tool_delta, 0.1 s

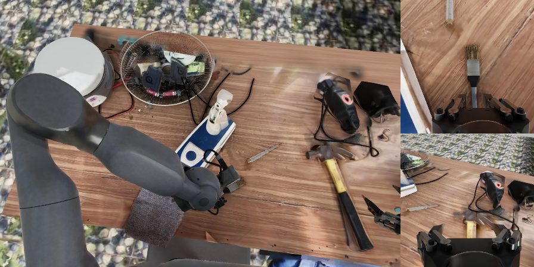R 465 719 131, -22 59 78, 96 -1 29, 88. L 63 915 159, 22 97 12, 48 0 -87, 28. Camera 927, 0 93 38, 100 0 0

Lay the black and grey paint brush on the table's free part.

L501500503500500500499
